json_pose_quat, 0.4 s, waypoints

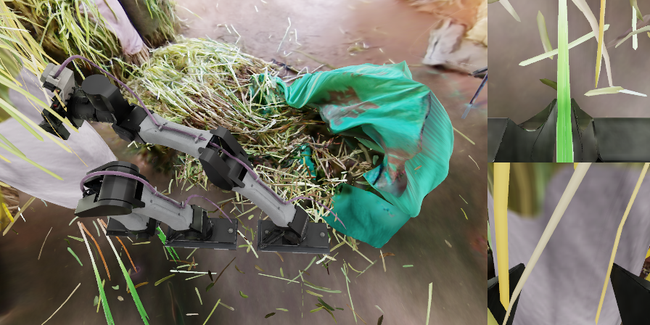R 209 529 443, 2 99 12, 100 -2 -1, 87. L 54 368 19, 50 38 -78, 67 -74 8, 13. Camera -193 10 959, 48 2 -88, 4 -100 0
{"right": {"position": [0.209, 0.529, 0.443], "rotation": [0.528, -0.477, -0.462, -0.529], "gripper": 0.087}, "left": {"position": [0.054, 0.368, 0.019], "rotation": [0.085, -0.875, -0.352, -0.322], "gripper": 0.013}}

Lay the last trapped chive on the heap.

{"right": {"position": [0.181, 0.537, 0.447], "rotation": [0.546, -0.457, -0.475, -0.517]}, "left": {"position": [0.031, 0.367, 0.035], "rotation": [0.071, -0.911, -0.214, -0.346], "gripper": 0.011}}
